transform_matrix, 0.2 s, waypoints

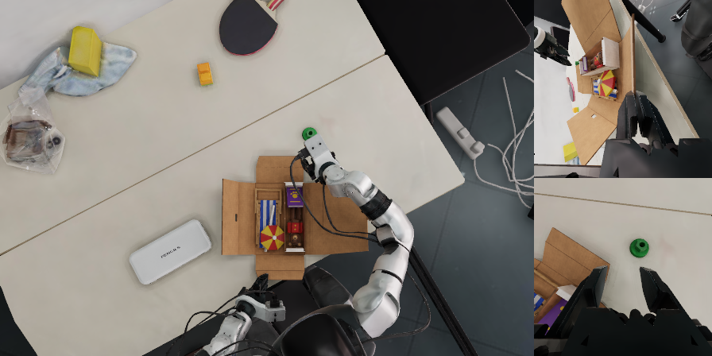R 374 -227 60, 61 0 -79, 0 -100 0, 45. L 163 32 38, 34 -69 -64, -61 36 -71, 2. Camera 223 -8 1354, 12 -7 -99, -50 -87 0
right matrix: 0.790 0.003 0.613 0.374 0.001 -1.000 0.003 -0.227 0.613 -0.002 -0.790 0.060; gripper: 0.045
left matrix: -0.715 -0.613 0.336 0.163 -0.630 0.356 -0.691 0.032 0.303 -0.706 -0.640 0.038; gripper: 0.002

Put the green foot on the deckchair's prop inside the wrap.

right matrix: 0.745 -0.169 0.645 0.400 -0.125 -0.986 -0.114 -0.256 0.655 0.004 -0.755 0.052; gripper: 0.042
left gripper: 0.000
